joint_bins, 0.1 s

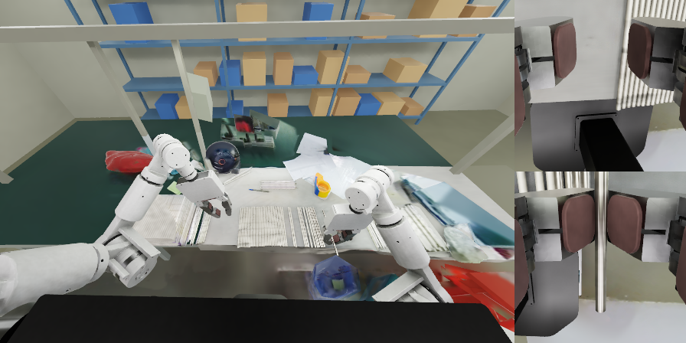R joints 122 -91 59 99 20 -126 -143, 393 -330 71, -1 0 -100, 1 -100 0, 16. L joints -118 -94 124 -99 -28 113 -51, 504 180 119, 1 -27 -96, 4 -96 27, 48. Torso joints 362. Base. Camera 63 -2 886, 69 2 -73, 2 -100 -1

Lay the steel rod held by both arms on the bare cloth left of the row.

130 125 125 120 134 138 130 39 128 128 128 128 128 128 128 115 128 128 128 128
